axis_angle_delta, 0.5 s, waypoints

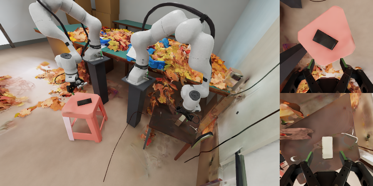R -34 -809 104, 29 -5 -96, -20 -98 -1, 86. L -424 76 144, -1 1 -100, -100 -8 1, 85. Camera -762 -730 832, 67 35 -65, 55 -83 12

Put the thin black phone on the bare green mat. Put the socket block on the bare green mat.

right position: 0.0 -0.3 -2.1; rotation: -0.82 0.39 0.42 0.2
left position: 0.3 -2.0 -3.1; rotation: -0.01 -0.03 1.00 25.8
